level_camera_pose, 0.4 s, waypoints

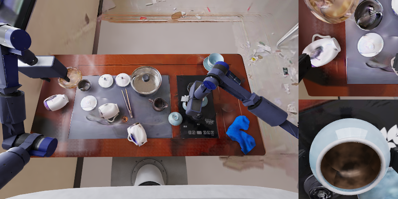R 222 749 220, 0 100 1, 26 -1 97, 77. L -413 585 290, 0 100 0, 100 0 1, 82. Base. Head 0 72. Camera 780, 0 95 32, 100 0 0
R555687305500600501526499597077 L397646323500600500600500501082 B500500500 E500500

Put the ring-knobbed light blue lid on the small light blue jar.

R555685304500600501525499597075
